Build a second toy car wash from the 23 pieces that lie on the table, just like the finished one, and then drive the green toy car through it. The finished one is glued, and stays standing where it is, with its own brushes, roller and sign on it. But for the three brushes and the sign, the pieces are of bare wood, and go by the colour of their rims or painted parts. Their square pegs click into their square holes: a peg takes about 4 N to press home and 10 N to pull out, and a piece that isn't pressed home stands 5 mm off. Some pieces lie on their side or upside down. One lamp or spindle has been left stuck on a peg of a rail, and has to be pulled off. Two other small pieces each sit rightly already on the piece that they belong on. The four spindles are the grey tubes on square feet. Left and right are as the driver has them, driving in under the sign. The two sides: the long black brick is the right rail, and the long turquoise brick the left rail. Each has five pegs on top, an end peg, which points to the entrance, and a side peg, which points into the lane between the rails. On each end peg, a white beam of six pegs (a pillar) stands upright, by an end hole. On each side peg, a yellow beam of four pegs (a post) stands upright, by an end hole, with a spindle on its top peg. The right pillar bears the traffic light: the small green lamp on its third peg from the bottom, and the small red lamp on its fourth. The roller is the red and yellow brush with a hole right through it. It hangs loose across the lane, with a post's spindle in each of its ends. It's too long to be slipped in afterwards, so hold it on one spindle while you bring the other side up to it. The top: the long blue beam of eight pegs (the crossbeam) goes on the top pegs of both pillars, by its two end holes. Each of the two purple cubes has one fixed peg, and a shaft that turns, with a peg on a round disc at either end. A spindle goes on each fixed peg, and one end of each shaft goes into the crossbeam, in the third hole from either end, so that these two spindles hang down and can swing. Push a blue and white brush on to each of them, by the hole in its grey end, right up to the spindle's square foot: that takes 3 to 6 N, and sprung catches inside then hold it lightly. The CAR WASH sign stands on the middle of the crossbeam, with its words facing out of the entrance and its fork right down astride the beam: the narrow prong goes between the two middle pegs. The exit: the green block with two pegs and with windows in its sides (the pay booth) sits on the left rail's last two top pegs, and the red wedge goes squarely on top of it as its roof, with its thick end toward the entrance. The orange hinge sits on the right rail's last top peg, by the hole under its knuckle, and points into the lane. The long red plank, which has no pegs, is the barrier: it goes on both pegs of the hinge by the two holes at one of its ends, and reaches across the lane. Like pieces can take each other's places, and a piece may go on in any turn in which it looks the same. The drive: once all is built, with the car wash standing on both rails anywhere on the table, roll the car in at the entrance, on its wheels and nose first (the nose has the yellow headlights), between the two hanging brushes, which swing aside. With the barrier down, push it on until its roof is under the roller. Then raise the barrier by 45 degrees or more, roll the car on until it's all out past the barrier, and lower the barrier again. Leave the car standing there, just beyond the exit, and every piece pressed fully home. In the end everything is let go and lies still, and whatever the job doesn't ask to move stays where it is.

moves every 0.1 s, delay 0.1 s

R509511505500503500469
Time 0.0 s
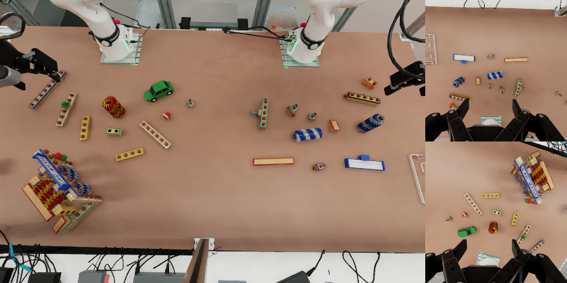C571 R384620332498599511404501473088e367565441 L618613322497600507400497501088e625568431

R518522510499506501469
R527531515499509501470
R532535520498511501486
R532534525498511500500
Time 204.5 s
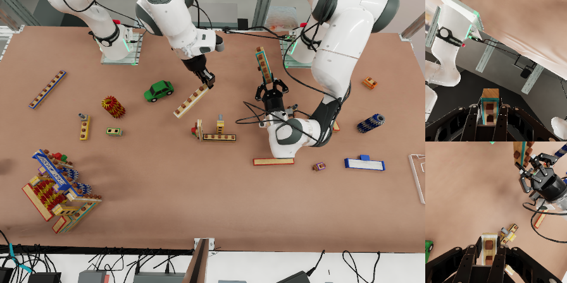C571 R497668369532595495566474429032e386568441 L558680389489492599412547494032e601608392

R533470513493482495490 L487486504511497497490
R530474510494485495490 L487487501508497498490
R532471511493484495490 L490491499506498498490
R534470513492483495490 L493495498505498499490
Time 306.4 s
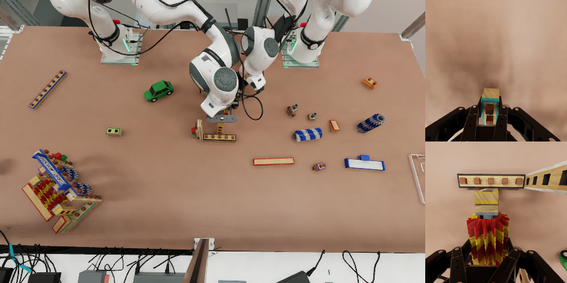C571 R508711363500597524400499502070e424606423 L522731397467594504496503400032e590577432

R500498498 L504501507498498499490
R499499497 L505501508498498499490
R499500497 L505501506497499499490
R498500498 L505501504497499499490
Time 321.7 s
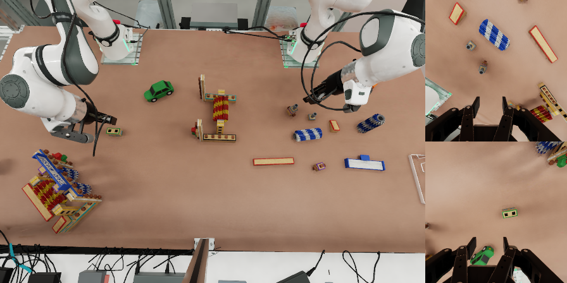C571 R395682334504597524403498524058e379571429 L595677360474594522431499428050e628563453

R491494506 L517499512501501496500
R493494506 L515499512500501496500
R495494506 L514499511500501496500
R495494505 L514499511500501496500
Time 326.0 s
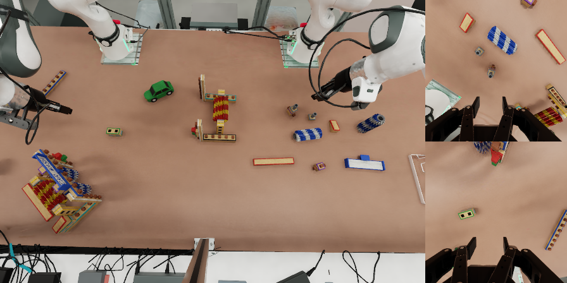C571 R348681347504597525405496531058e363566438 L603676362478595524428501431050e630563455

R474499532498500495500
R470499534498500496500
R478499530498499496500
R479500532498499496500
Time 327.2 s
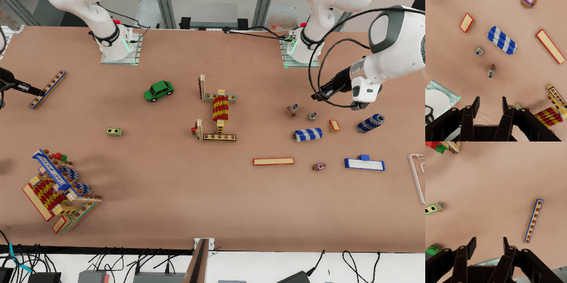C571 R317680367505596526407495536058e352564452 L603676362478595524428501431050e630563455

R485502536497499495500e486500537
R482502538497499495500
R488502533497499495500
R488502533497499495500
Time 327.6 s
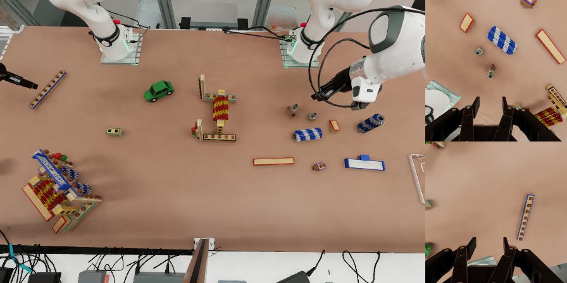C571 R308680376506596526408496538058e349564457 L603676362478595524428501431050e630563455

R488503535497499496500
R484504539498499496500
R491504533497499495500
R492509534497499495500
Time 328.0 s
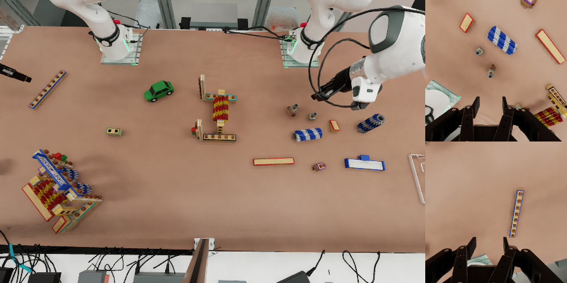C571 R299680384506596526408495540058e348564462 L603676362478595524428501431050e630563455

R491514534497499495500
R489519537497499495500
R494517529497499495500
R497525527497499496500
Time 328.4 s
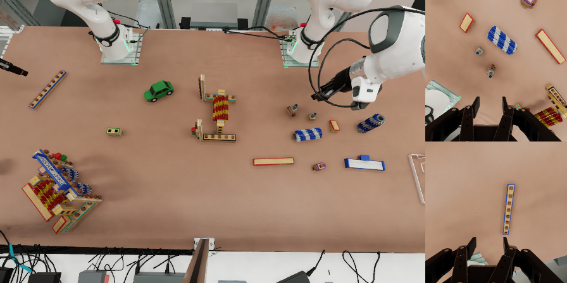C571 R292683394507596526409496542058e347564465 L603676362478595524428501431050e630563455

R498531524497499496500
R497539525497499496500
R500535521498498496500
R499539520499499497500
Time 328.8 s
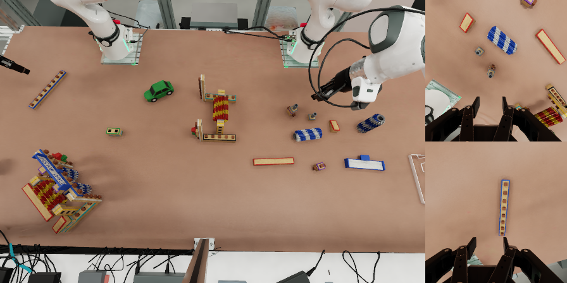C571 R288690400509597524410498543058e346564465 L603676362478595524428501431050e630563455

R499543518
R498549518
R502543515500500497500
R502544517
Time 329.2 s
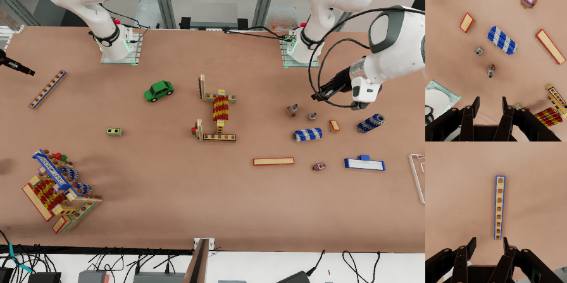C571 R284700405509597523410498543058e346565458 L603676362478595524428501431050e630563455

R501545517500501497500
R501546518
R500538517
R500535516502500499500
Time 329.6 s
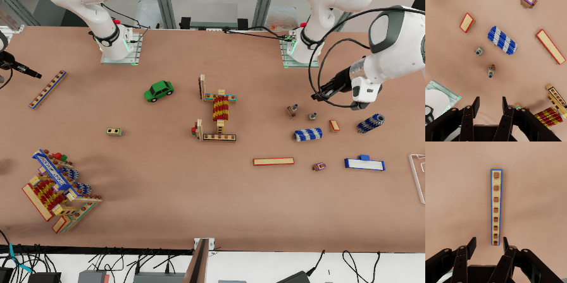C571 R282711408511597522410500544058e348566444 L603676362478595524428501431050e630563455

R501531512
R503529509500501499500
R502525509
R503520507
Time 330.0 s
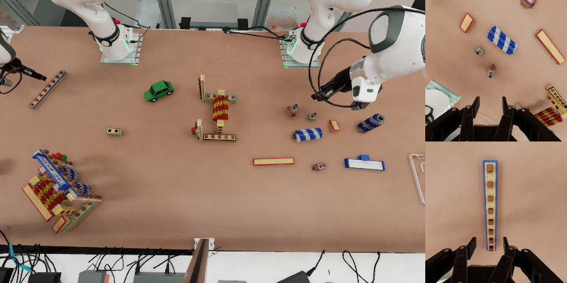C571 R281718411510596525410498544058e350570432 L603676362478595524428501431050e630563455

R504516506
R506514504
R506513504498501498500
R507512504498501498500
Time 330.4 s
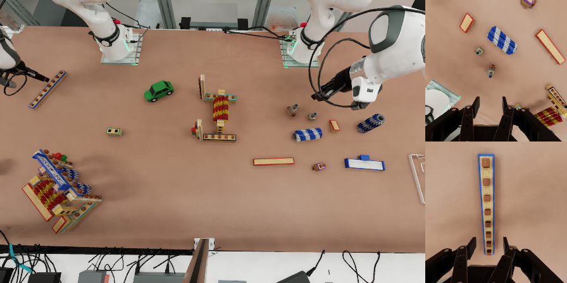C571 R281722412510596525411498545058e349572427 L603676362478595524428501431050e630563455

R506513505
R506511504
R506508503
R505506503
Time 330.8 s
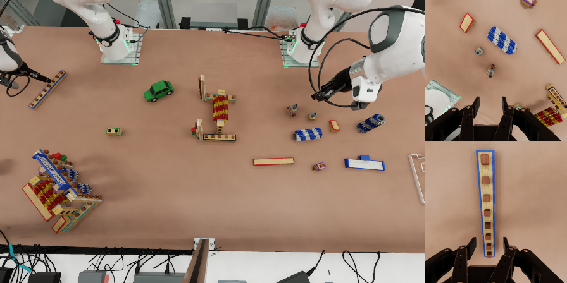C571 R281724412510596526411498545058e349573425 L603676362478595524428501431050e630563455

R505504502497500499500
R505503502497500499500
R506503502497500498500
R506503503
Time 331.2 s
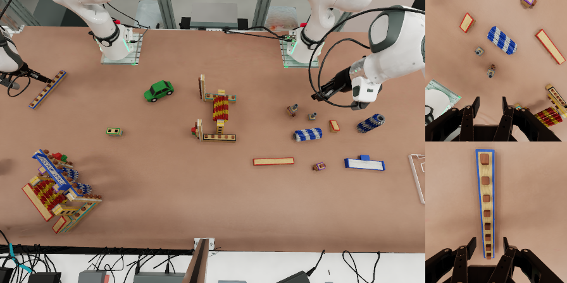C571 R281725412511596525411498545058e349573425 L603676362478595524428501431050e630563455

R505502503
R504501502
R503500500
R502499499
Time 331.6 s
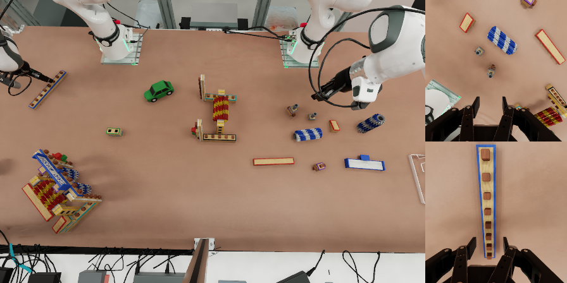C571 R282726413512596524411500545058e349573425 L603676362478595524428501431050e630563455

R501499498
R501498498
R501498498
R501498498
R501498498
R501498498
R501498498
R501498498
R501499498
hold
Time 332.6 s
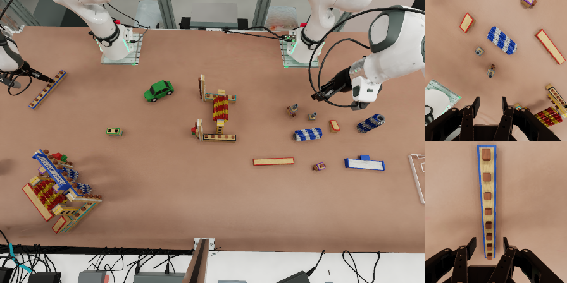C571 R282725413512597523411500545058e349573425 L603676362478595524428501431050e630563455

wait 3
R502507501
R503513502
R503517502
R500516505
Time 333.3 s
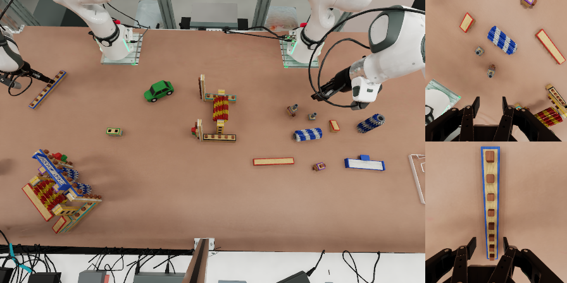C571 R284726411513597522411502545058e349573425 L603676363478595524428501431050e630563455

R496517508
R494517510
R494517510503501502500
R494516510503500502500
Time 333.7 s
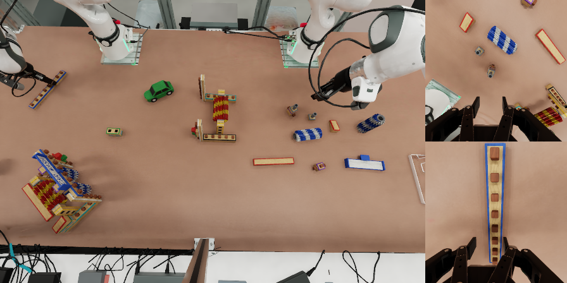C571 R285729412513597521411502545058e348574424 L603676363478595524428501431050e630563455

R494517510503500502500
R494517509
R494515509
R494512509
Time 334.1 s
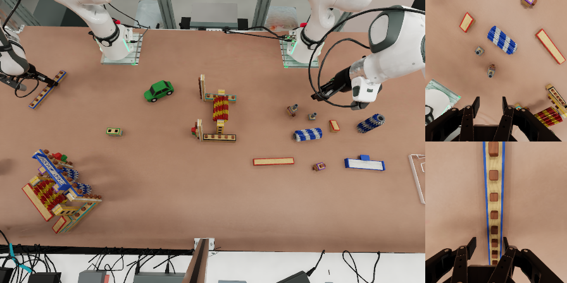C571 R285731412513597521411502546058e347575422 L603676363478595524428501431050e630563455

R493510508
R493509508
R493508507
R494508507
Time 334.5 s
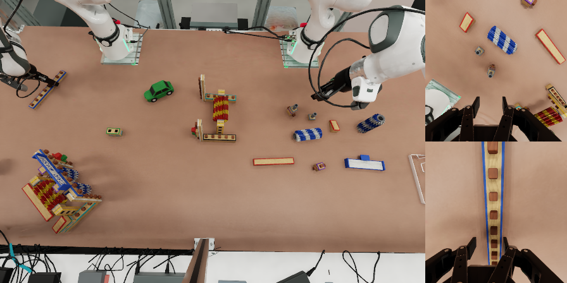C571 R285732413512597521411501546058e347576421 L603676363478595524428501431050e630563455

R494508507
R495506504
R496503501
R497500498
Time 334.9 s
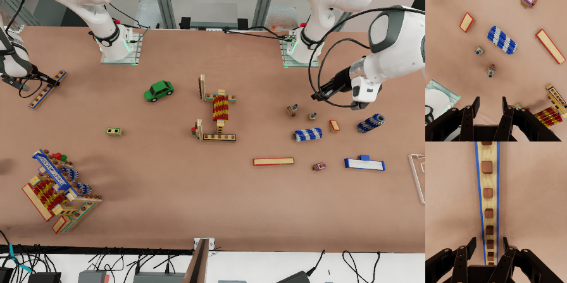C571 R284734415512597524411500545058e347577419 L603676363478595524428501431050e630563455

R498498497
R499498497
R500498498
R501498499
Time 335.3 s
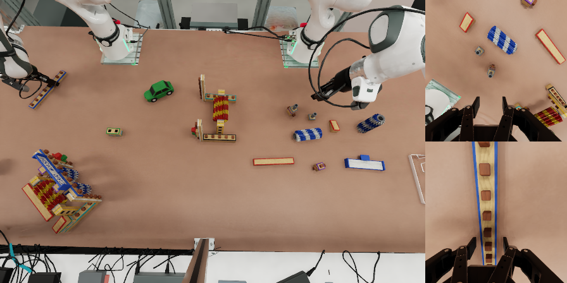C571 R283734414511597524411499545058e347578418 L603676363478595524428501431050e630563455

R502499500
R502499500
R502499501
R502499501
R502499500
R502499500
hold
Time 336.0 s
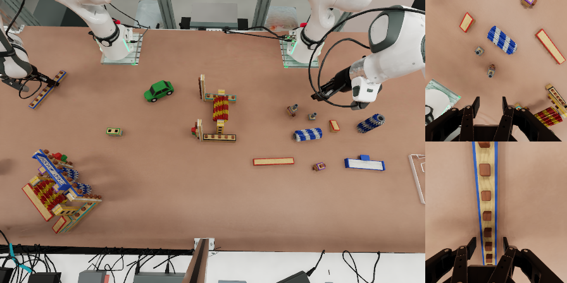C571 R284734414511597524411499545058e347578418 L603676363478595524428501431050e630563455

hold
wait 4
R501499500499500500460
R501499500499500500460
R501499500499500500460
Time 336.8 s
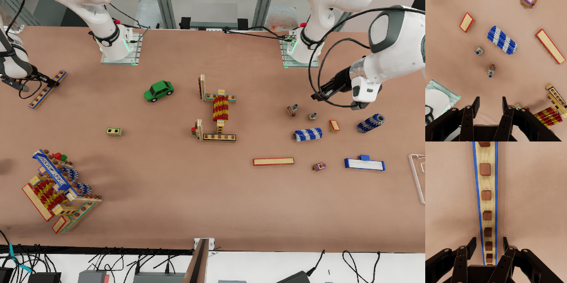C571 R284734414511596524411499545041e347578418 L603676363478595524428501431050e630563455

R501499500499500500460
R501499500499500500469
R501499500499500500469
R501499500500500500469
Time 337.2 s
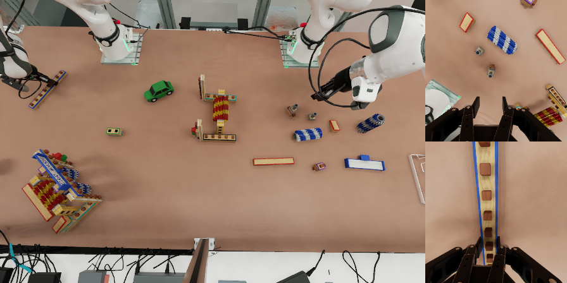C571 R284734414511597523411500546032e346578418 L603676363478595524428501431050e630563455

hold
hold
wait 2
R500483501
R500466500
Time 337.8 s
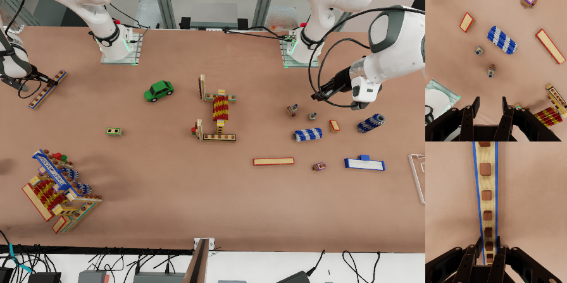C571 R284734414512597523411500546032e347576421 L603676363478595524428501431050e630563455

R503444497
R508430491
R514423484497501499490
R519423479496502498490
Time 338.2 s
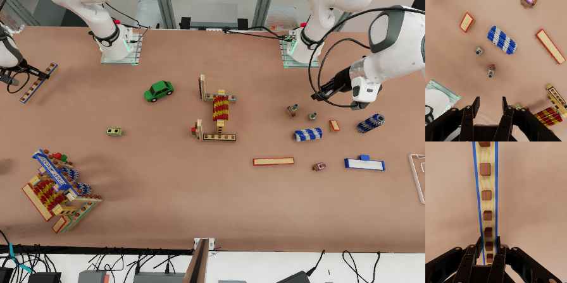C571 R281716416509595528410496543032e348570437 L603676363478595524428501431050e630563455

R520423477495501493490
R515420476495500489490
R505415478496498488490
R497414482500497490490
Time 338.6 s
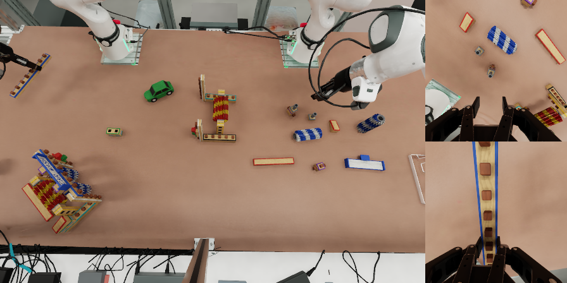C571 R290695411523595523410511543032e343565467 L603676363478595524428501431050e630563455

R496416481502495491490
R500419477503494491490
R508435468503495491490
R514450460503495493490
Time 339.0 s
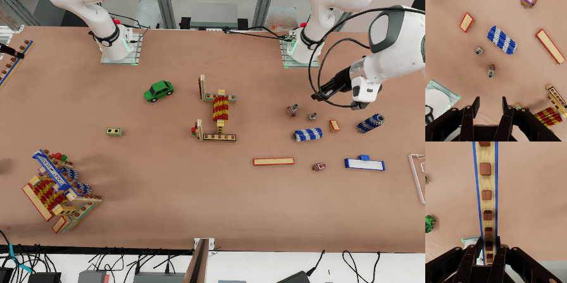C571 R292673407535591523411524539032e340567475 L603676363478595524428501431050e630563455

R517463456504495494490
R509477467505497498490e515492449
R509486467506497498490
R511491465506497498490
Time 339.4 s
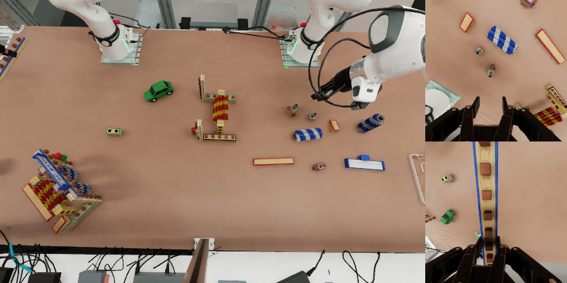C571 R299664397543588523412534534032e341566468 L603676363478595524428501431050e630563455

R516493459506497497490
R510495465506497500490
R511496464506496500490
R515497462506496499490
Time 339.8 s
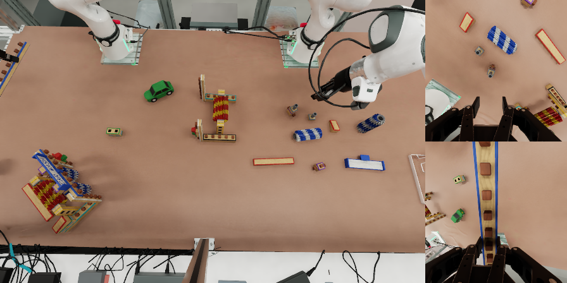C571 R306663389549584524414541532032e346565457 L603676363478595524428501431050e630563455

R520497459505497497490
R513498466505497500490
R514500466505496500490
R520500464505496498490
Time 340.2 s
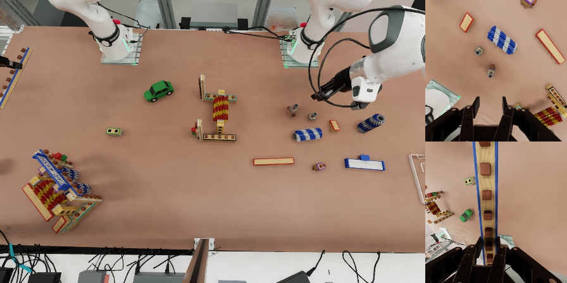C571 R313663380554580525417547530032e351566445 L603676363478595524428501431050e630563455

R526499460504496496490
R518501467505497499490
R519504468505497499490
R522505467504497497490
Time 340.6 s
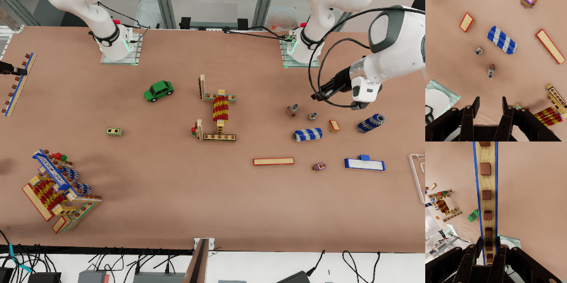C571 R322661372559576526420553528032e355567437 L603676363478595524428501431050e630563455

R526504466503497496490
R520505471504497497490
R518506474504497498490
R516507477504497499490
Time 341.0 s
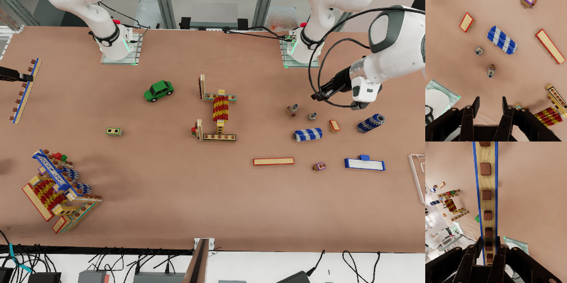C571 R331661366564572527423559526032e357569431 L603676363478595524428501431050e630563455

R515507479504498499490
R513507480504498499490
R511507482504498500490
R508507484504499501490e505510479
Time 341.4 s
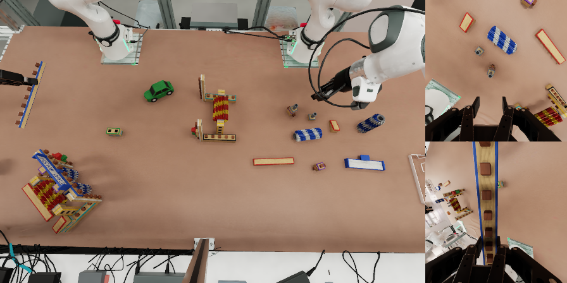C571 R336660362567569527425562524032e358570428 L603676363478595524428501431050e630563455

R507508485504499501490
R507507485504499501490
R507507485504499501490
R507507485504499501490
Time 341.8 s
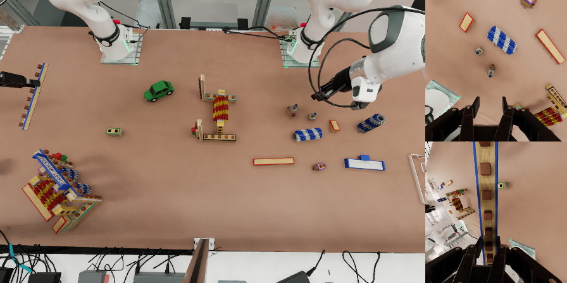C571 R338660361568568527426564523032e358571428 L603676363478595524428501431050e630563455

R505508486504499501490
R502509488504499502490
R500509489505500502490
R499509490505500503490
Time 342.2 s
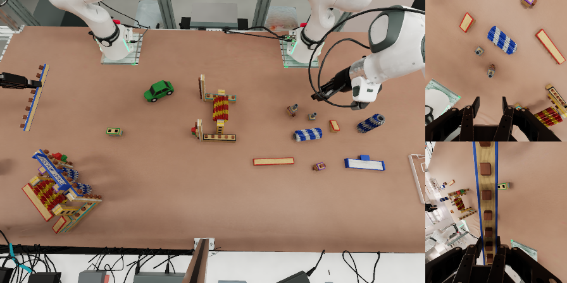C571 R340660360568568527427565523032e359571427 L603676363478595524428501431050e630563455

R499509490505500503490
R499509490505499503490
R500509491505499503490
R499509494504500503490
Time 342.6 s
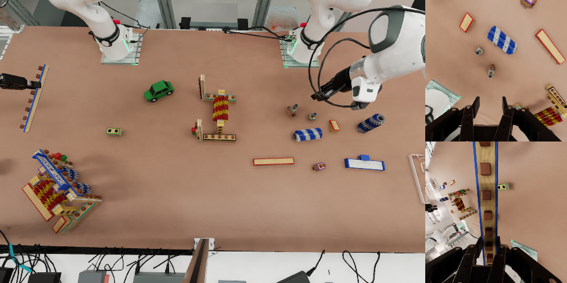C571 R340660358568568528427564523032e359572425 L603676363478595524428501431050e630563455

R499509497504500502490
R499505500
hold
R500498501
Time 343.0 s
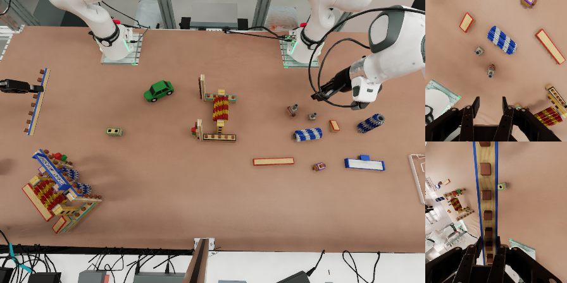C571 R340663357566568532425561525032e360574421 L603676363478595524428501431050e630563455

R500496501
R501496501
R502496501
R503497501
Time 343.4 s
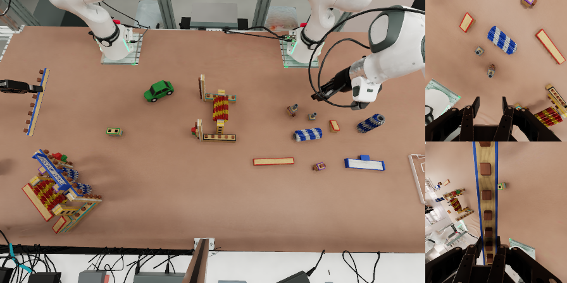C571 R339663357566568531425561525032e360574421 L603676363478595524428501431050e630563455

R503497501
R503497501
R503498501
R503499502
R502501502
R502502502
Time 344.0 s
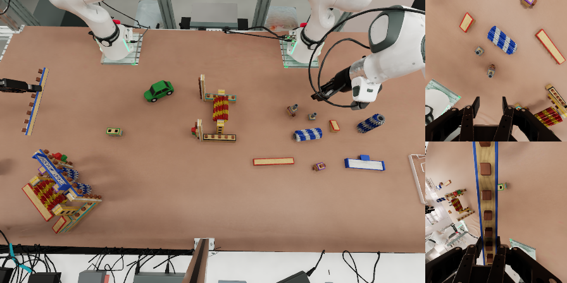C571 R339662357567568530425562525032e360574422 L603676363478595524428501431050e630563455

R502503502
R502503502
R501502501
hold
